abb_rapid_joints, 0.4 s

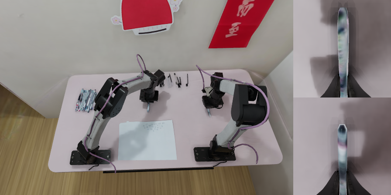R joints -6 100 51 -41 0 -11, 271 -338 16, 1 0 -100, 9 -100 0, 8. L joints -44 133 101 -58 0 -36, 315 8 13, -1 0 -100, -14 -99 0, 8. Camera -160 25 934, 48 0 -88, -2 -100 -1
T_ROB_R: MoveAbsJ [-5.8,99.6,51.0,-41.0,-0.1,-11.3], vmax, fine, tool0;
T_ROB_R: g_MoveTo 8.1;
T_ROB_L: MoveAbsJ [-43.5,133.1,100.5,-58.1,0.4,-35.8], vmax, fine, tool0;
T_ROB_L: g_MoveTo 7.7;

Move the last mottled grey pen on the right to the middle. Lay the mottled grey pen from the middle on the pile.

T_ROB_R: MoveAbsJ [-0.3,94.9,58.8,-54.5,-0.1,-4.3], vmax, fine, tool0;
T_ROB_R: g_MoveTo 4.4;
T_ROB_L: MoveAbsJ [-40.7,126.0,100.6,-66.1,-0.3,-32.3], vmax, fine, tool0;
T_ROB_L: g_MoveTo 3.6;
